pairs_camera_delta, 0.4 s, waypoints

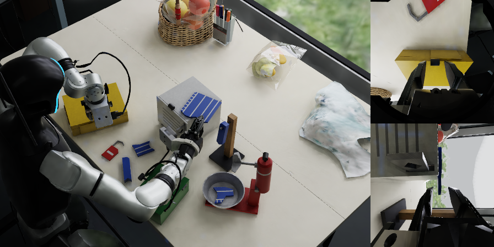R 45 -3 1407, 38 -72 59, 1 -63 -77, 31. L -262 -21 1501, -7 51 86, -94 26 -23, 37. Camera 1200, 0 -65 -76

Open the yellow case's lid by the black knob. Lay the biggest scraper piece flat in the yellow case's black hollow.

R: position x=+10 y=-10 z=+12 rotation rx=-0.7 ry=+0.4 rz=-0.2 grip=-1 | L: position x=+1 y=+1 z=+1 rotation rx=+0.7 ry=+0.6 rz=+0.1 grip=-2
